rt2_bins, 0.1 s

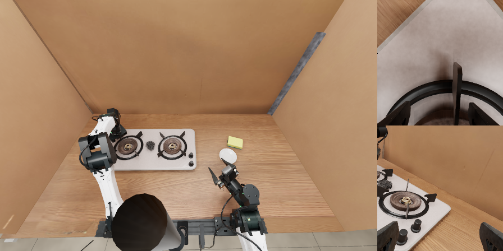R 219 -160 209, 86 52 1, 50 -83 27, 72. L 478 425 66, 17 27 -95, 75 -66 -6, 54. Camera -67 -14 834, 65 -2 -76, -2 -100 1

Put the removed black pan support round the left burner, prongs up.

0 128 128 128 128 128 128 54 119 121 143 128 128 128 51
